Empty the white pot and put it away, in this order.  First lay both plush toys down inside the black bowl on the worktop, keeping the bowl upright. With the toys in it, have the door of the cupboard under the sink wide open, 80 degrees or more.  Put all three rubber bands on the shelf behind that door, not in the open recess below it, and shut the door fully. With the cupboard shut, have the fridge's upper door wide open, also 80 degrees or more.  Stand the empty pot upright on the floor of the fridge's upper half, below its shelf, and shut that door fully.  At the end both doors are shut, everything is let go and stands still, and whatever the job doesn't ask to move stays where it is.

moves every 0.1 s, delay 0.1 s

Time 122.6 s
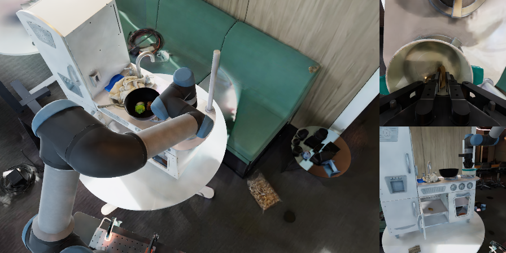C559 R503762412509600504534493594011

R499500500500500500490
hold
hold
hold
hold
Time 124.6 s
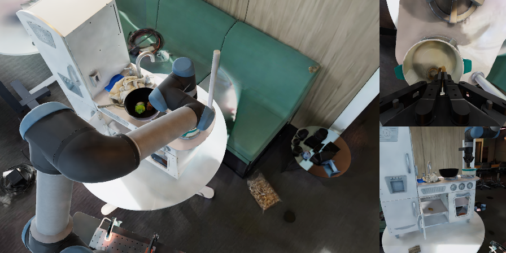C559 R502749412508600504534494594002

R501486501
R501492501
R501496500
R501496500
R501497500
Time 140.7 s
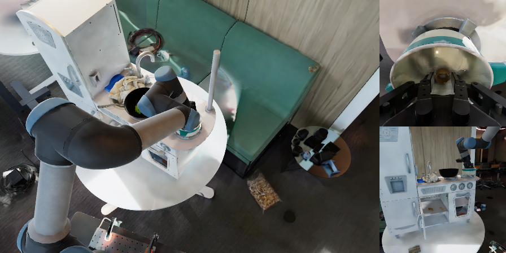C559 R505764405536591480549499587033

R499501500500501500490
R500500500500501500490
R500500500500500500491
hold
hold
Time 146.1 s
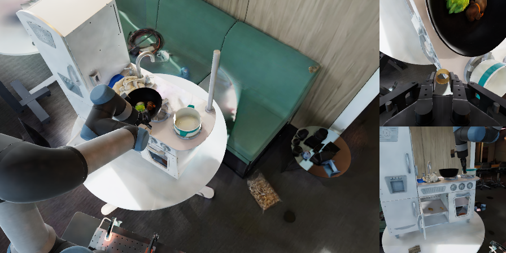C559 R456755396539592508575463554024

R416567481512503474500
R424554473514501477500
R440538471515500482500
R462523479511499489500
R483511489505499495500
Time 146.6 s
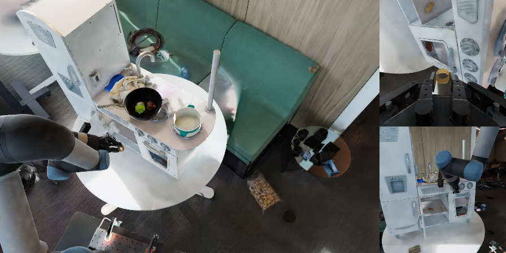C559 R420784388571567521556427539024

R496504496
R500502499
hold
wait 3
R500504505502502501500
R498512519509505504500
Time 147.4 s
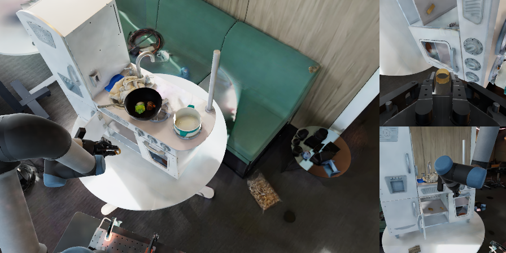C559 R417785386573564524554425538024

R497525539518509509500
R496538558528513515500
R497549571535517520500
R498556577539519523500
R500560576541520525500
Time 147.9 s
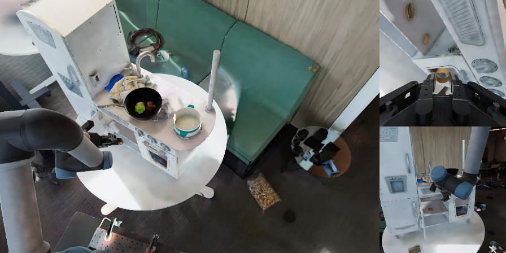C559 R415800408565567535572431499024

R502561570542519526500
R504558561540517526500
R505553549536515524500
R506544537531512521500
R505534524524509517500
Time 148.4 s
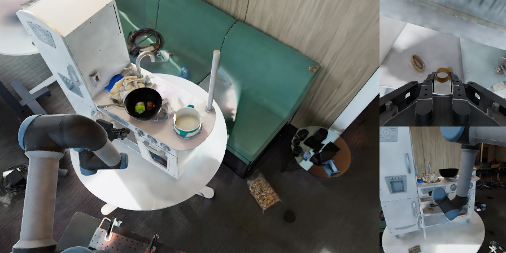C559 R416823434553562558584474452024

R504521513515505511500
R501510505507502505500
R501503501
hold
hold
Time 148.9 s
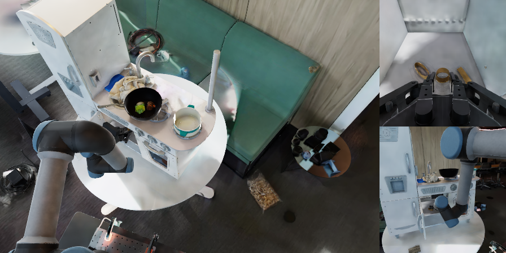C559 R417832441548556567581500442024

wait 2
R500505500
R500509500
R500509500
R500505500
hold
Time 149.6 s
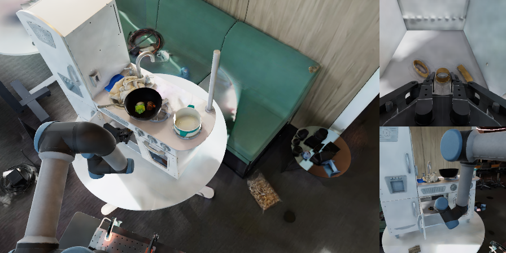C559 R417834441548556567581500442024

R500500500500500500511
R500500500500500500511
R500500500500500500511
R500499501
R498494498
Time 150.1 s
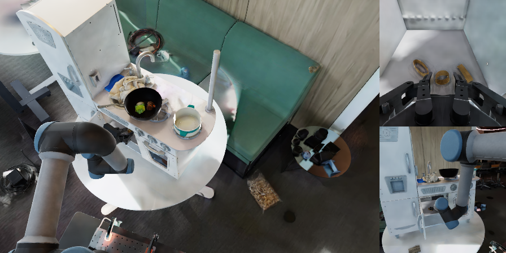C559 R417835441548556567581500442035

R496489495
R494485493
R494486494
R494488494
R494490495500500500465
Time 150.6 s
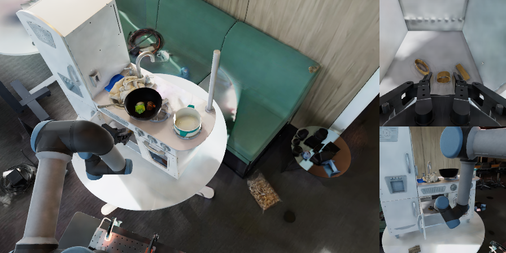C559 R416831438548556567581500442035

R494489495500500500465
R496491498501500500466
R498493500501500500481
R499496502
R499497501
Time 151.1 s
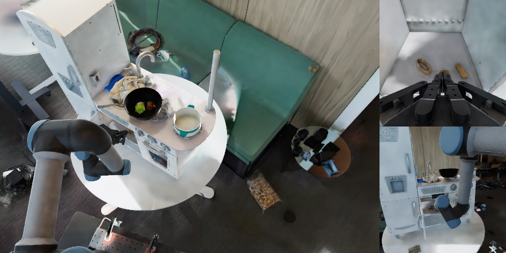C559 R414829436548556567581500442001

R499497501
R499497501
R499497501
R499498501
hold
hold
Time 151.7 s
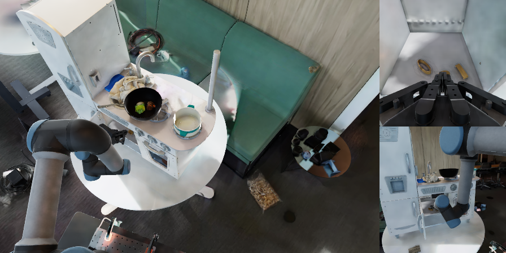C559 R414829436548556567581500442001

hold
R496493500500501501499
R483475500499503503499
R466448498499506505499
R450423491499509507499
R441407478499510507499
R439400463500511506499
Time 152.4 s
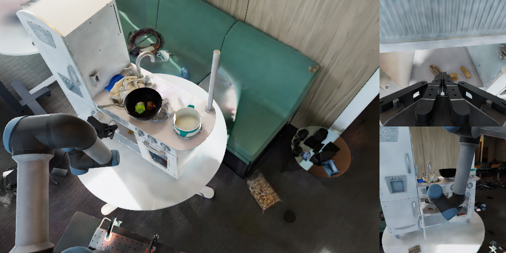C559 R401809434550560562576504436001

R444402451501510504499
R455412446502510503499
R468431451502507502499
R481456466501505501499
R492481484
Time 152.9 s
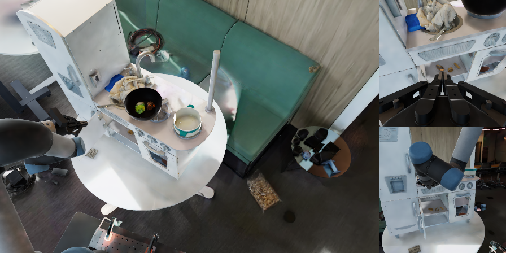C559 R381771413555563556566509425001

R498496495
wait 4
R498504503
R492513512498502502499
R483525523495504504499
R475537531492507506499
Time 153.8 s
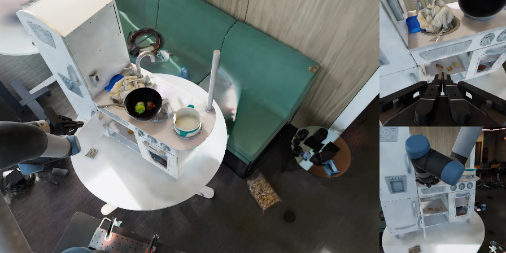C559 R378770413555564554564509424001

R470544533491508507499
R469547532490510507499
R471545528490511506499
R475540522491511505499
R480532515493509504499
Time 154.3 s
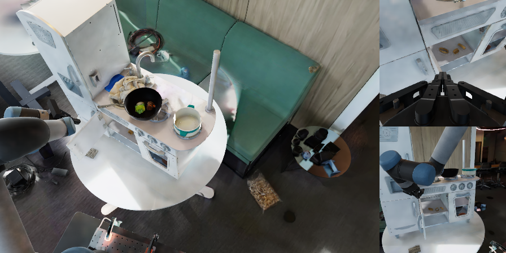C559 R365788427555576536552503414001

R487522508495505502499
R494512503497502501499
R498506499
R499503499
R500503499
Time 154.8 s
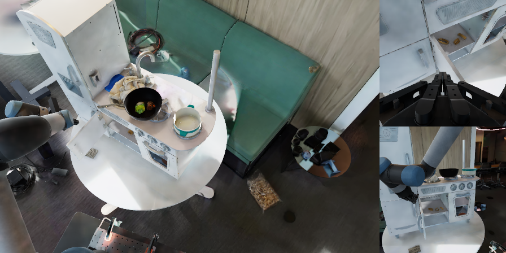C559 R361794430554579528546500411001

R500503500
R500503500
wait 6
R502505499
R504511497
R506515497
R505514497
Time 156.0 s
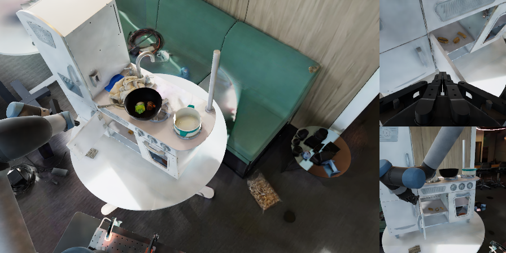C559 R361796430554579528546500411001

R508508495
R511504492500498499499
R512501492
R512499494501497499499
R513497495501497499499
